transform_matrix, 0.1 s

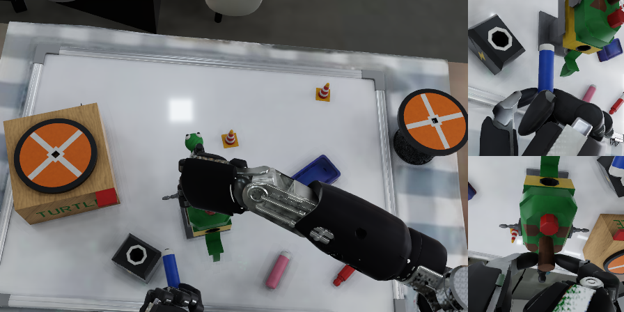R 393 79 165, 45 21 -87, -42 91 0, 17, tips 17 26 146, -1 66 139, -6 41 89, -15 37 86, -37 37 81. L 247 103 94, 66 -24 -71, 30 -78 54, 16, tips 40 25 134, 54 67 122, 45 47 85, 53 47 79, 68 35 63. Camera 133 65 881, 39 -3 -92, 12 -99 8
right matrix: -0.787 -0.424 0.449 0.393 -0.369 0.906 0.209 0.079 -0.495 -0.001 -0.869 0.165; gripper: 0.017; thumb: 0.017 0.026 0.146; index: -0.001 0.066 0.139; middle: -0.006 0.041 0.089; ring: -0.015 0.037 0.086; little: -0.037 0.037 0.081
left matrix: 0.684 0.303 0.664 0.247 0.575 -0.783 -0.236 0.103 0.449 0.543 -0.710 0.094; gripper: 0.016; thumb: 0.040 0.025 0.134; index: 0.054 0.067 0.122; middle: 0.045 0.047 0.085; ring: 0.053 0.047 0.079; little: 0.068 0.035 0.063

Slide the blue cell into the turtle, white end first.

right matrix: -0.787 -0.424 0.448 0.393 -0.369 0.906 0.208 0.079 -0.494 -0.001 -0.869 0.165; gripper: 0.000; index: -0.001 0.065 0.139
left matrix: 0.678 0.281 0.680 0.261 0.617 -0.720 -0.318 0.068 0.400 0.635 -0.661 0.094; gripper: 0.000; thumb: 0.040 0.026 0.134
